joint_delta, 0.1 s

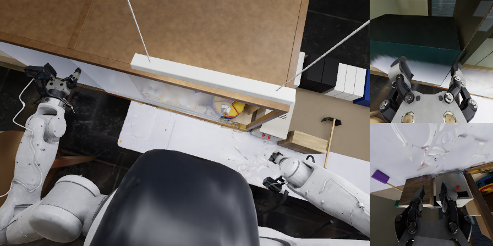R joints 65 -43 -107 -128 -116 -24 6, 290 -398 116, 24 -9 -97, 34 94 0, 40. L joints 126 -49 -125 -114 37 4 -6, 407 542 284, 97 18 -17, 19 -98 0, 98. Camera 183 0 1027, 17 4 -98, 25 -97 0

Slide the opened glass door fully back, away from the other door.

R500500500500500500500501 L503493544446526539497502
